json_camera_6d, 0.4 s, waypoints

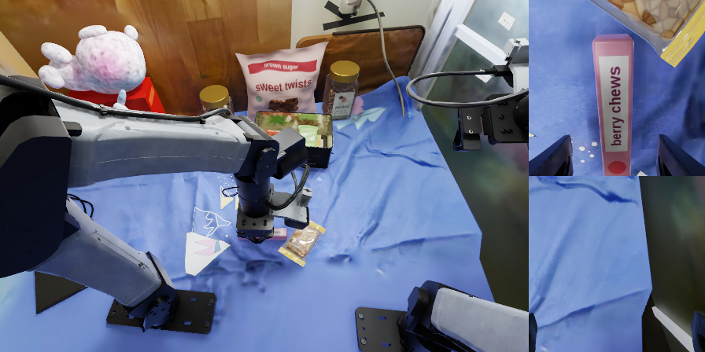R 353 -50 397, 21 26 94, 97 2 -23, 97. L -12 108 549, 4 63 78, -4 78 -62, 54. Camera 542, -5 -60 -79
{"right": {"position": [0.353, -0.050, 0.397], "rotation": [0.081, -0.967, 0.243, 0.974, 0.025, -0.226], "gripper": 0.097}, "left": {"position": [-0.012, 0.108, 0.549], "rotation": [0.998, 0.009, -0.060, -0.044, 0.780, -0.625], "gripper": 0.054}}

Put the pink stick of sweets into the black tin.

{"right": {"position": [0.354, -0.051, 0.397], "rotation": [0.085, -0.966, 0.244, 0.974, 0.028, -0.226], "gripper": 0.098}, "left": {"position": [-0.006, 0.113, 0.557], "rotation": [0.998, -0.001, -0.068, -0.041, 0.790, -0.612], "gripper": 0.053}}
